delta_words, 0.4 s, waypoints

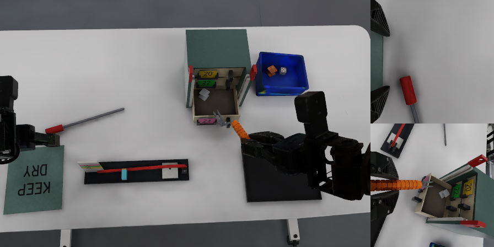R 170 726 261, -48 74 47, 85 26 47, 18. L -358 861 286, -3 98 21, 99 0 11, 81. Camera 858, 3 92 38, 100 -4 0

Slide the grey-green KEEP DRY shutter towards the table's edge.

R right 64 down 28 near 23 tipnear 2 ccw 12 tipleft 11 close 18 L left 4 down 3 near 49 tipnear 1 close 1
